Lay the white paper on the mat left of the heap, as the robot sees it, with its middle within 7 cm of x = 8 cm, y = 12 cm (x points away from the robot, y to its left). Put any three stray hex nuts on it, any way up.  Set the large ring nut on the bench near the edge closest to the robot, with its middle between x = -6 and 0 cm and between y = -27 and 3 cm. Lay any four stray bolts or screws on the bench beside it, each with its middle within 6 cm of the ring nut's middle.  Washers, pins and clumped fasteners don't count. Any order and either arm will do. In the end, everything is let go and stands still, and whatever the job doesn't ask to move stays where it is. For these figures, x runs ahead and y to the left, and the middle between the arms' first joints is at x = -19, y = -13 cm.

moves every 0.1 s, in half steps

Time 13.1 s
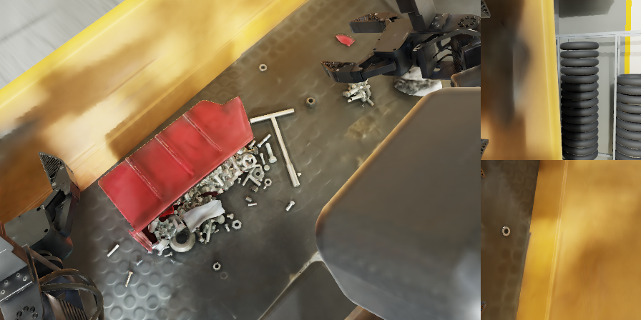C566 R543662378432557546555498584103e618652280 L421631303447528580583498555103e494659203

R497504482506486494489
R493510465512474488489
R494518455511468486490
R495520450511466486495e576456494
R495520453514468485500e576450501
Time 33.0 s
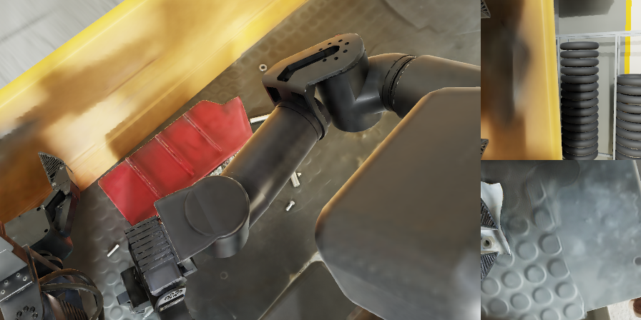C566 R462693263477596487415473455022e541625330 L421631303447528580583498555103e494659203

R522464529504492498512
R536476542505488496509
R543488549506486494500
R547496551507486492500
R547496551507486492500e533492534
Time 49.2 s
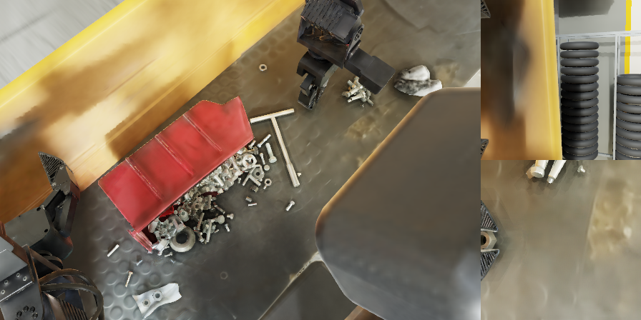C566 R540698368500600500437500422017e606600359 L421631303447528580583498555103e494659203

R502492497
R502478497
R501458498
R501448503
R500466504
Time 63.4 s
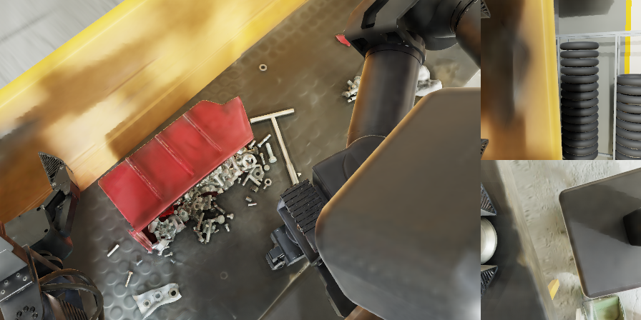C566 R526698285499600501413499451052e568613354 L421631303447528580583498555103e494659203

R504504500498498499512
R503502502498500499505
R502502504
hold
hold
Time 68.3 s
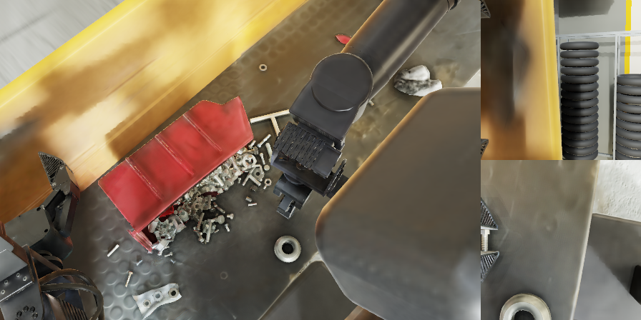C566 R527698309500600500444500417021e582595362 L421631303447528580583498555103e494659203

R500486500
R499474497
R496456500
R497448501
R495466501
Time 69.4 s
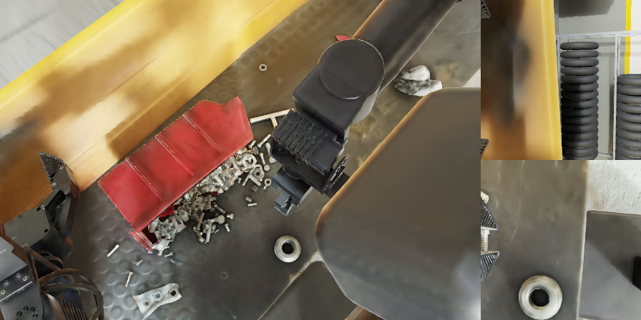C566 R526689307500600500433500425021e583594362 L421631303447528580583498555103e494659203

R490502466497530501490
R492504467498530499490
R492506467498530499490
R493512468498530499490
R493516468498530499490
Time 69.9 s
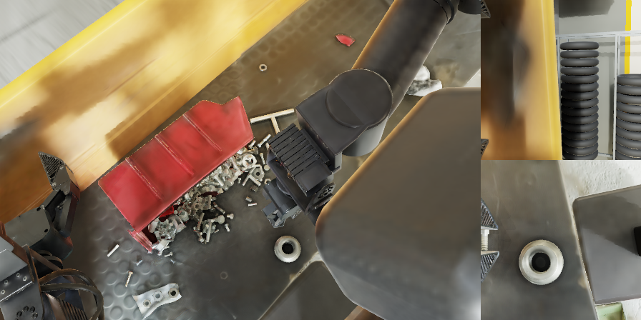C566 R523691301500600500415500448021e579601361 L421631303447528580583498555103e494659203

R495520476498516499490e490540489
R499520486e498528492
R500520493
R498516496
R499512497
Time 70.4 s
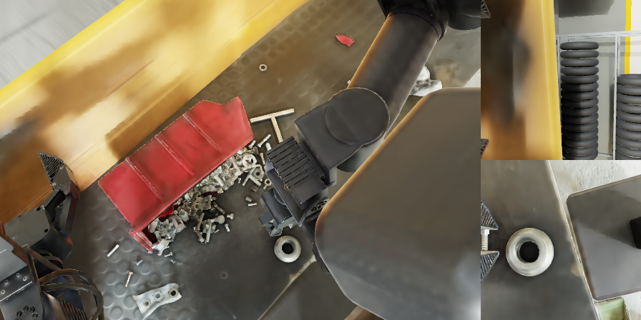C566 R522695298500600499413500451021e578606359 L421631303447528580583498555103e494659203

R500512500
R501514498
R501514498
R501512498
R500508500500500500514
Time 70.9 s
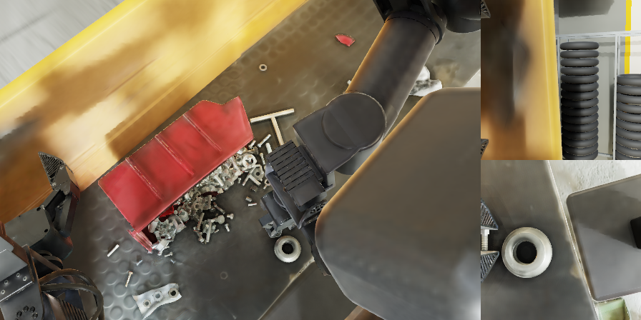C566 R523697298500600499413500452022e578607359 L421631303447528580583498555103e494659203

R500504500500500500509
R498502499500500500507
hold
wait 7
R500486500
R500470500
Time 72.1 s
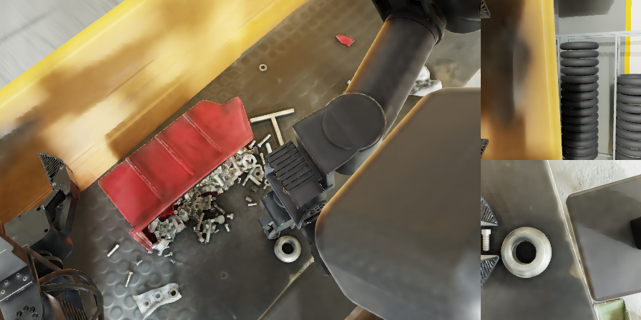C566 R523696298500600499413500451029e577607358 L421631303447528580583498555103e494659203

R483464501
R466466503
R449476504501504503500
R441486505
R439494505502504501500
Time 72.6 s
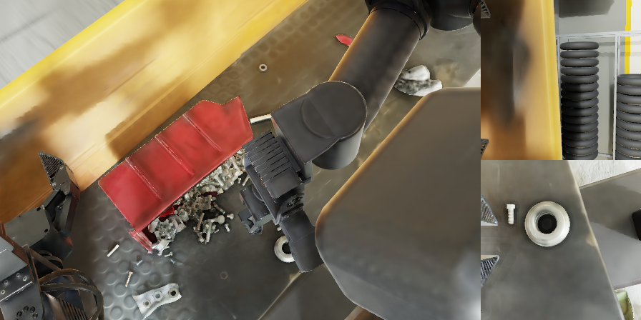C566 R513690298500600500412500453029e571605358 L421631303447528580583498555103e494659203

R439496505
R464496502500502500500
R470496503500504500500
R468498502
R467498501
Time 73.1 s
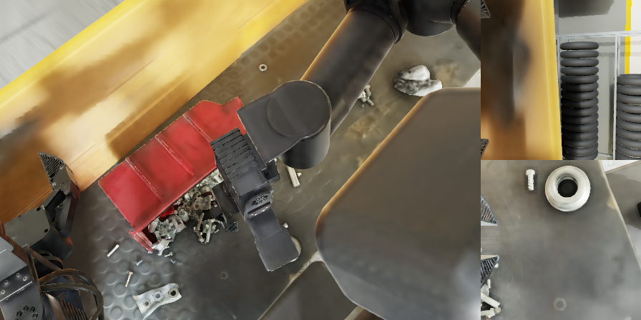C566 R502690299499600500410500456029e564606356 L421631303447528580583498555103e494659203

R477498500
R481498500500502500500e492510493
R483498501e494510494
R487500499
R488500500
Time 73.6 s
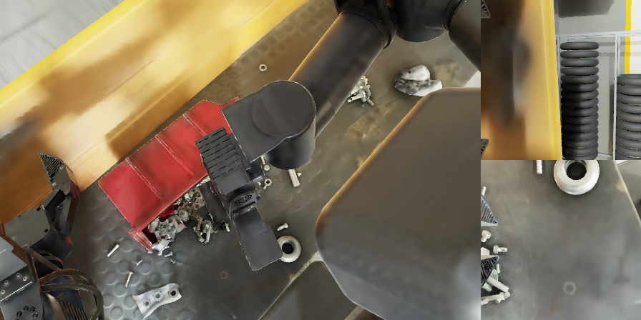C566 R498690300499600500410499456029e561607354 L421631303447528580583498555103e494659203

R488500500
R488498500500502500500
R489498498
R494498499
hold
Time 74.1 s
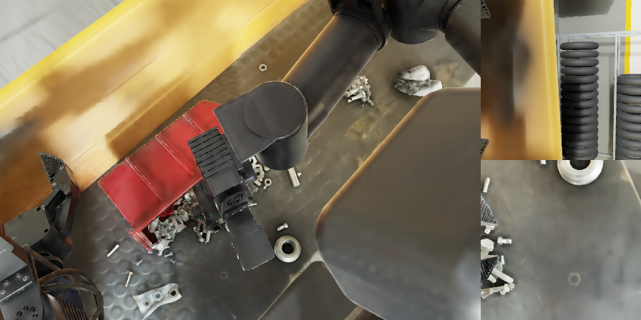C566 R495690300499600500410499457029e560607354 L421631303447528580583498555103e494659203

hold
hold
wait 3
R505512491498502499487
R509524485498504499487
R510534483501504498490
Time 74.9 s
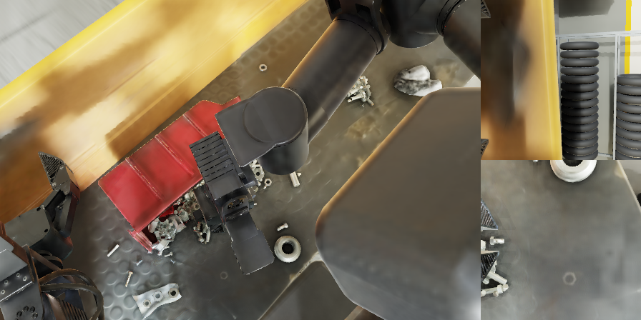C566 R496693298500600500409499459019e559609353 L421631303447528580583498555103e494659203

R508538486
R507532492
R504526500
R501514503500502500483
R499506502500500500483
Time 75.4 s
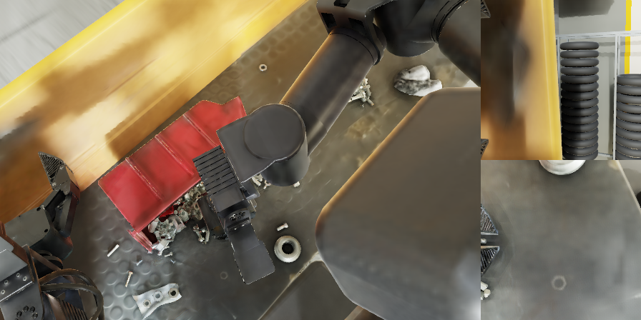C566 R497698296500600500409500459010e559611351 L421631303447528580583498555103e494659203

R502500504500500500489
R502500504500502500493
R503500502500502500493
R503500499500500500493
R502486501
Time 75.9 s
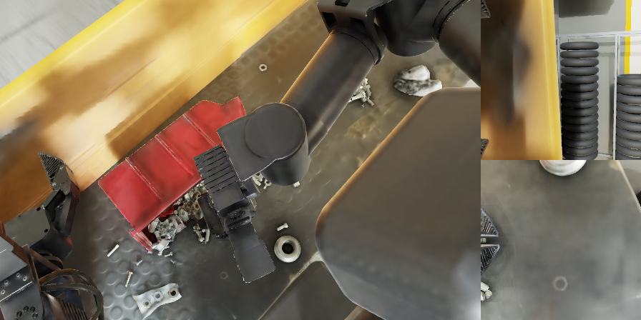C566 R497697296500600500409500460008e559611352 L421631303447528580583498555103e494659203

R502472501
R497456501
R497448501
R497466501
R497488501
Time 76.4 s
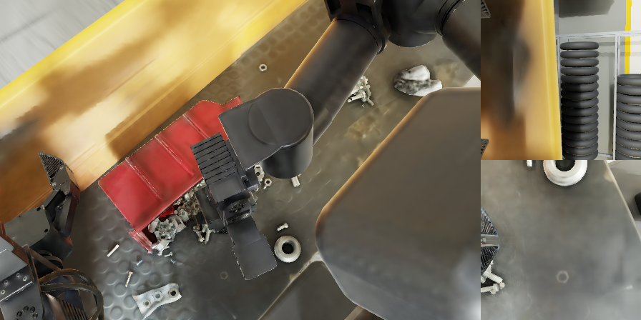C566 R497689296500600500409500459008e559608353 L421631303447528580583498555103e494659203

hold
hold
R516500496500486500493
R533500492500474500493
R540500491500468500493
R540502491500466500493
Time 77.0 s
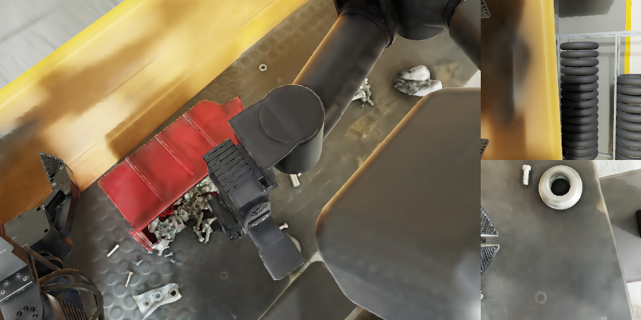C566 R503689294500600499418500443008e561606355 L421631303447528580583498555103e494659203

R539504493500466500493
R542506492502466501493
R539510493502466501493
R537514492500468500493
R523512497500480500493
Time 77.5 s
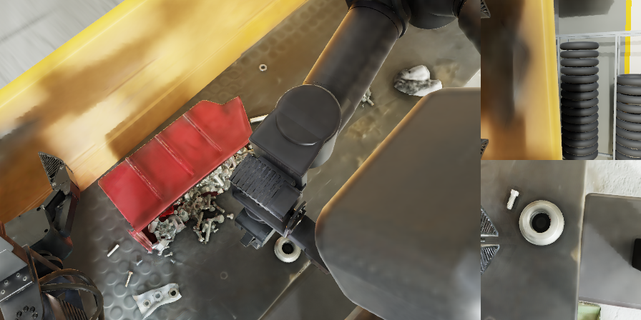C566 R512691292500600499438499422008e564603357 L421631303447528580583498555103e494659203

R514516499500492500493
R507520500
R510520499
R507518500
R504514500500498500493
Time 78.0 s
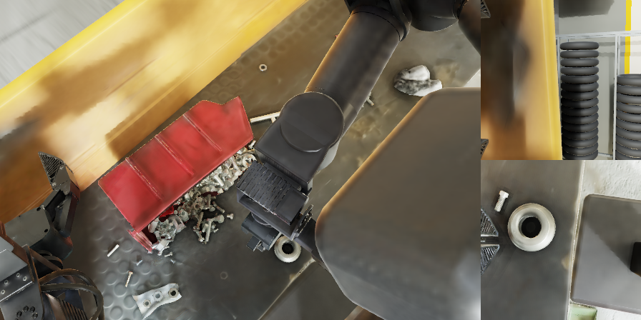C566 R514694292500600499440499420008e565604356 L421631303447528580583498555103e494659203

R502514501
R500514500e505516496
R501514498e505518496
R501512498
R500506500500500500514
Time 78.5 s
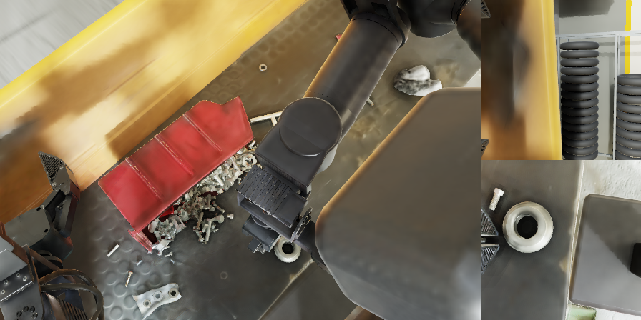C566 R514697291500600499440499420009e565607356 L421631303447528580583498555103e494659203

R500504500500500500512
R502502501500500500510
hold
hold
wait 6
R500486500
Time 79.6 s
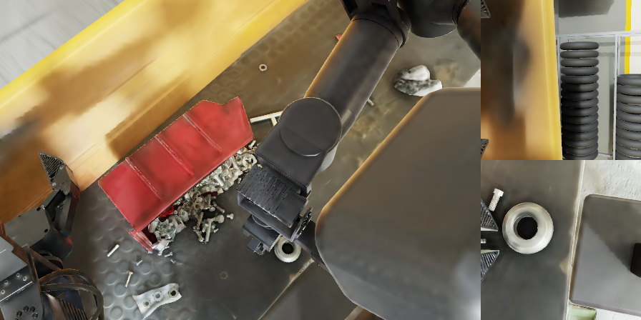C566 R515697292500600499440499420019e565606356 L421631303447528580583498555103e494659203

R500470500
R482464510500498500511
R467466520502496501511
R451476531502492501509
R447486534502490501500
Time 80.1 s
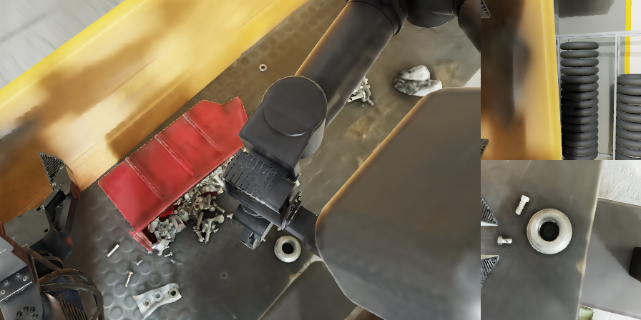C566 R509691295501600499445500417029e563602357 L421631303447528580583498555103e494659203

R460492528
R469494521501496503500
R471498518499494502500
R467496520500496500500
R475496515
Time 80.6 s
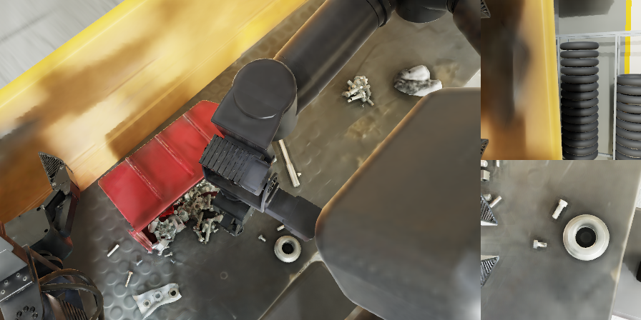C566 R502690300500600499448500414030e560599356 L421631303447528580583498555103e494659203

R477496512502498501500e491504495
R482498510502496501500e493506496
R484498507
R484498507
R484498507500498500500
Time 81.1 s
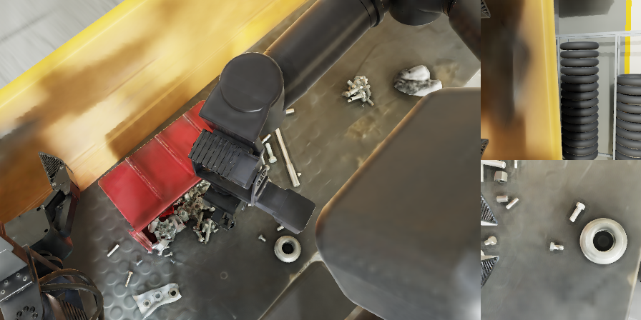C566 R499690303500600500451500413030e558599355 L421631303447528580583498555103e494659203

R487498506
R486496508499498502500
R489496503
R492496502
R496498500
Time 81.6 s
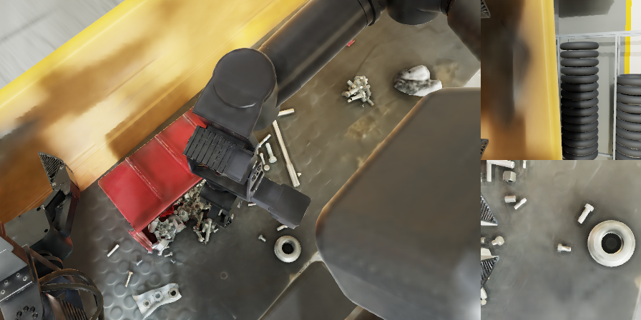C566 R497690304500600500452500412030e557599355 L421631303447528580583498555103e494659203

R496498500
R496498500
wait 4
R508512498501490498485
R516524496501480498485
R518532497501480498488
R515536498500484500500
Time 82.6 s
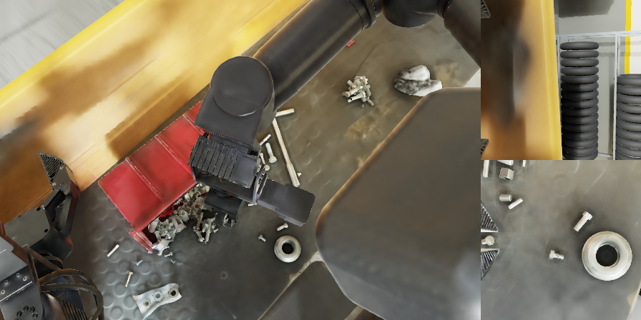C566 R499694303499600500462500407016e556600354 L421631303447528580583498555103e494659203

R510530499500492500500
R507524500
R503514499501500498491
R504508500501500498491
R503504499500500500494
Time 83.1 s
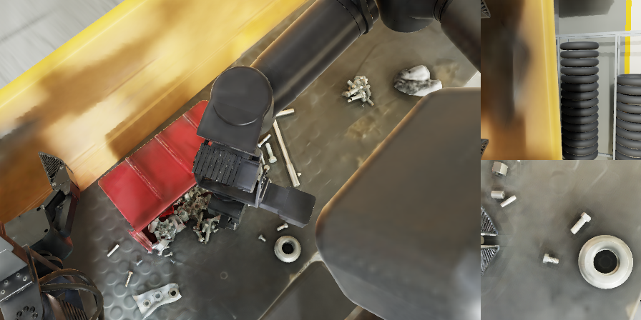C566 R499698303500600500464500407010e555601353 L421631303447528580583498555103e494659203

R504504500
R504504500
R504504500
R504490500
R504476500
R500458500
R496446502
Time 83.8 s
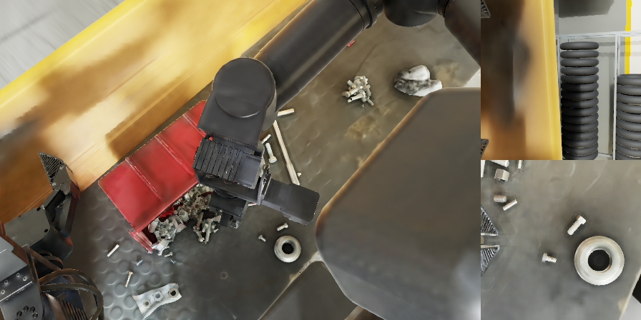C566 R500692302500600500464500407010e556599354 L421631303447528580583498555103e494659203

R496464502
R496488502e503502502
hold
hold
hold
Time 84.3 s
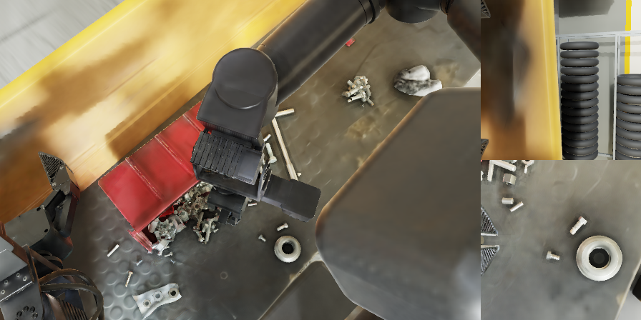C566 R500689302500600500464500407010e558598355 L421631303447528580583498555103e494659203

hold
R521498496500510500491
R542498492500520500491
R563500484498524499491
R570502481498528499491
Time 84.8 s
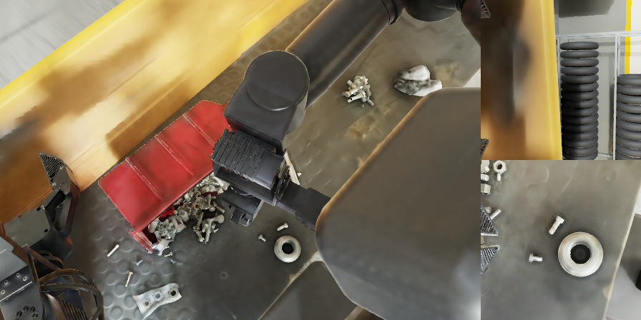C566 R508689302499600501450500413010e566600358 L421631303447528580583498555103e494659203

R573502478498528499491
R574502477498528499491
R574502477498528499491
R574504477497528498491
R571508479497526498491
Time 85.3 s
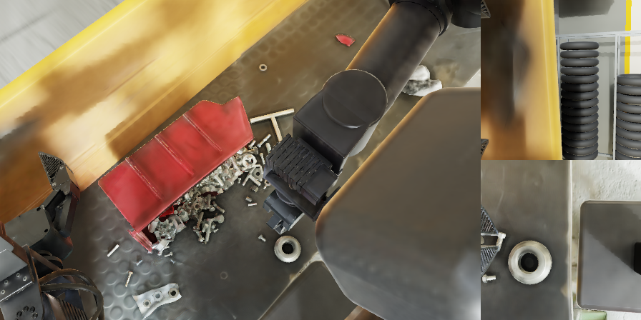C566 R524689298499600501429500430010e581606359 L421631303447528580583498555103e494659203

R561512480498522496491
R551510481498518496491
R534516485498510499491
R524520491
R518520492498504499491
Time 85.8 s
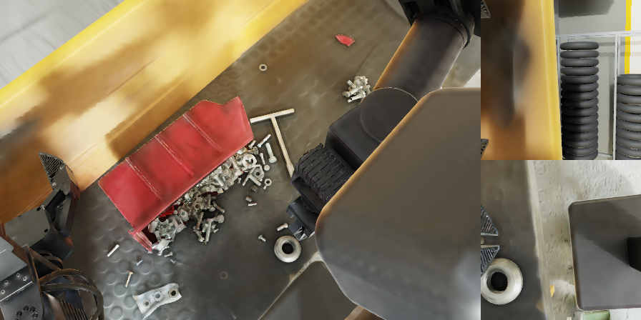C566 R533693296499600500421500438010e588609358 L421631303447528580583498555103e494659203

R515516495
R513514494
R509508496
R507508497
R503512499
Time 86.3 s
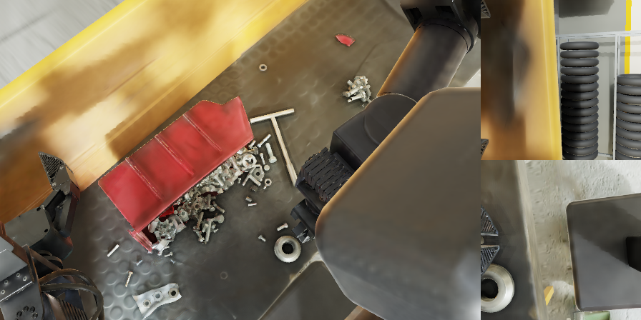C566 R535696295499600500421500439010e590611358 L421631303447528580583498555103e494659203

R501514498
R502512497
R502506497500500500514
R502502497500500500512
R502502497498500499510
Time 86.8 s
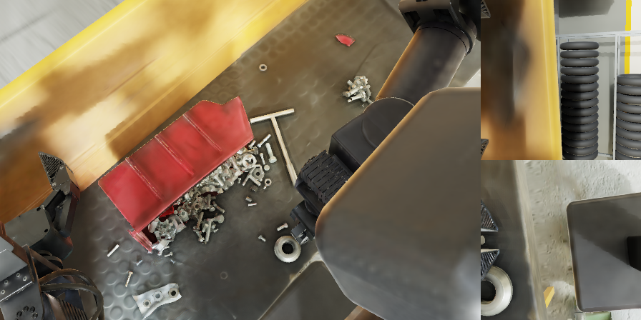C566 R534697295499600500420500439019e590611358 L421631303447528580583498555103e494659203

R502500497
hold
hold
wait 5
R500486500
R500470500
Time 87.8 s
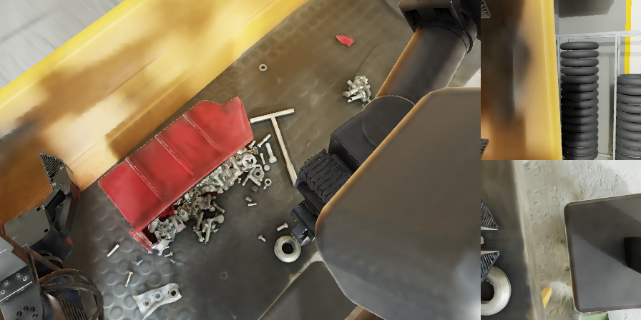C566 R535696295500600499420500439021e589611358 L421631303447528580583498555103e494659203

R479464497502498501507
R460468493502498501507
R440478488501496503505
R433490488501496503500
R428496488499494502500
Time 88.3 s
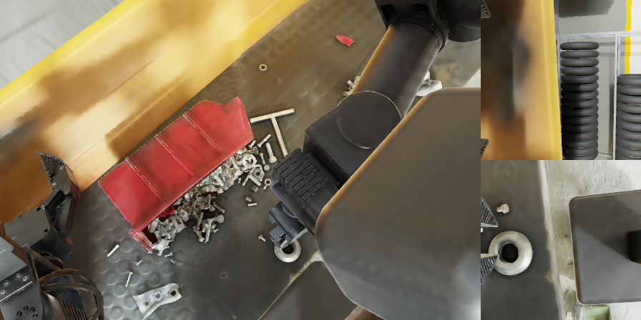C566 R524690292500600500422500437027e578611357 L421631303447528580583498555103e494659203

R430498489499494502500
R427498489501496503500
R431498487502496501500
R431498487502494501500
R430500489499494502500
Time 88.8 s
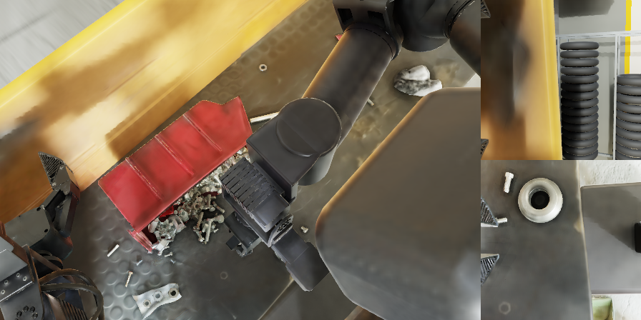C566 R507690289500600499425500433027e562611353 L421631303447528580583498555103e494659203

R430500489499496502500
R430500489502496501500e442488477
R429498486502494501500e441488474
R430498489502494501500
R431500487499496502500
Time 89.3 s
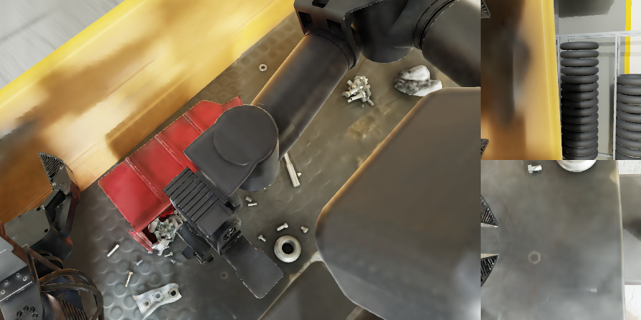C566 R489690286499600499429499430027e549609347 L421631303447528580583498555103e494659203

R433500488499496502500
R459500494
R464498495
R463500492500496500500
R461500491
